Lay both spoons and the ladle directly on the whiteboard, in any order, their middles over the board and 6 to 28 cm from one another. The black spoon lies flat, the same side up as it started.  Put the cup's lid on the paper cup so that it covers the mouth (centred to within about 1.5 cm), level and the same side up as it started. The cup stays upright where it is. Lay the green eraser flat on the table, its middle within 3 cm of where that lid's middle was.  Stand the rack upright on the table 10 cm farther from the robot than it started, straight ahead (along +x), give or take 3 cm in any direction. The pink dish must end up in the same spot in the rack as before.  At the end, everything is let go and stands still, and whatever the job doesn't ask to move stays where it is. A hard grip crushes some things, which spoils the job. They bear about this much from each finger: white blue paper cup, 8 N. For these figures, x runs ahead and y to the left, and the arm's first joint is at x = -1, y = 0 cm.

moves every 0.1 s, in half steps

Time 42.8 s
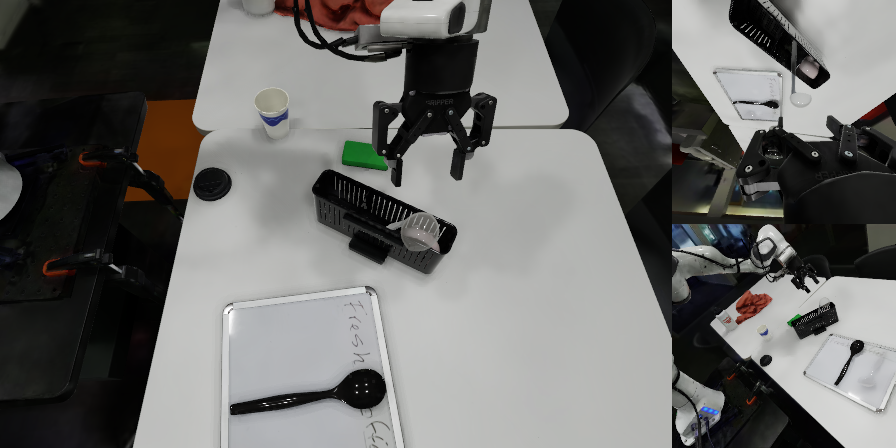C563 R529601316501585448599508515078e413515371

R529526505483512502500
R521530500487508502500
R515530502489508503500
R511526504492506502500
R511524509492506502500
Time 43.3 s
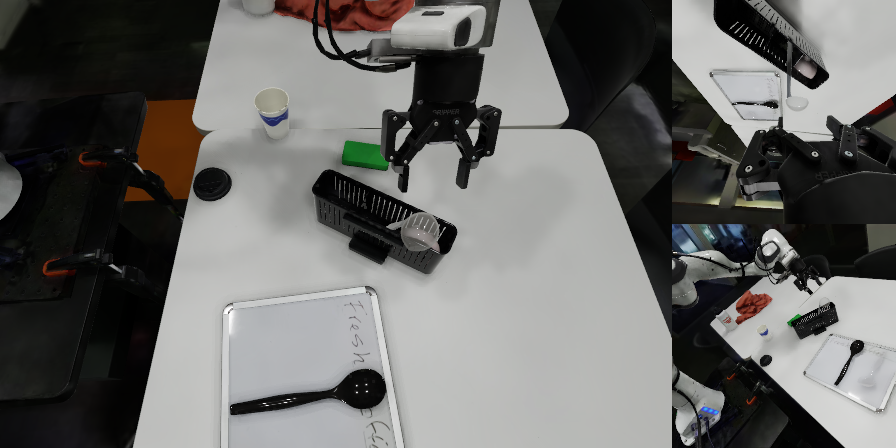C563 R532606316500583444599508511078e416522370

R510524510494506503500
R509526512494506503500
R508522511494504503500
R507518508494504503500
R505512507495504502500
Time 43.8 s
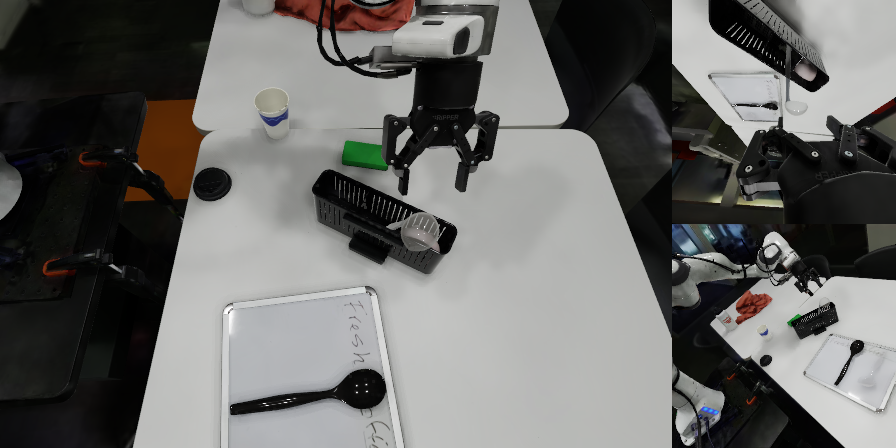C563 R532608316499583444599508511078e417524369

R505508507496504503500
R505508507496504503500
R505508507496504503500
R508506507
R509502505
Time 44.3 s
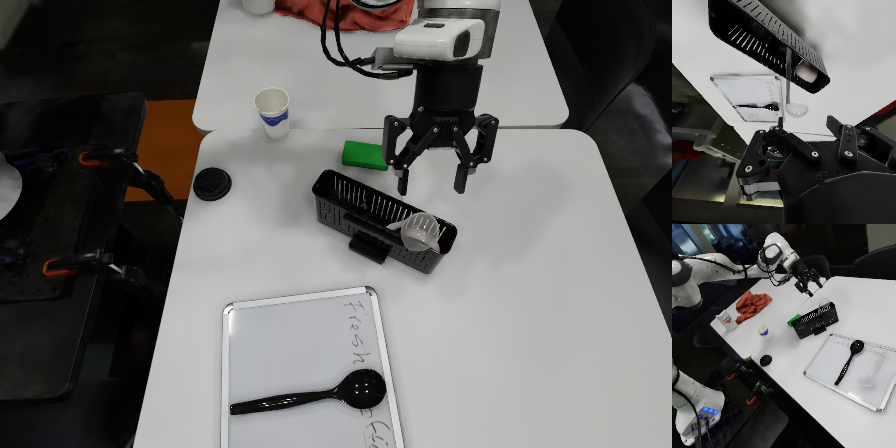C563 R532610317497582443599509508078e418525368

R507498504
R503498502
hold
hold
hold
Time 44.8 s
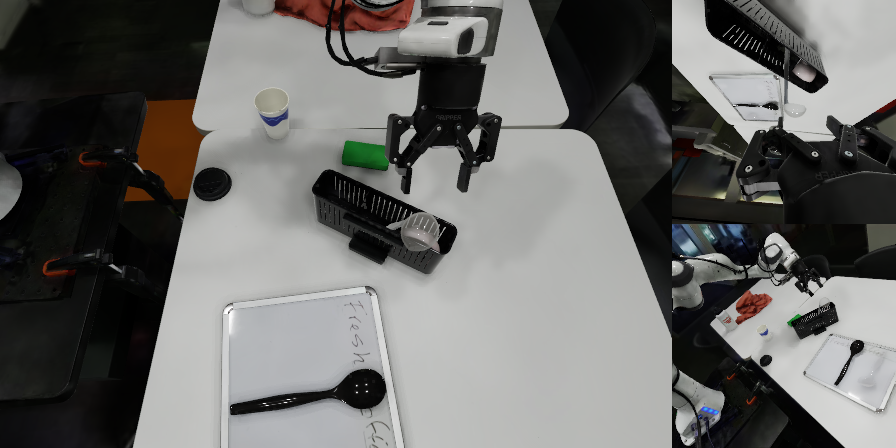C563 R533610317497581442599509508078e418526367

hold
R489520482501502503500
R483538470500504504500
R482542467500504504500
R486546464
R490542469
R496538475
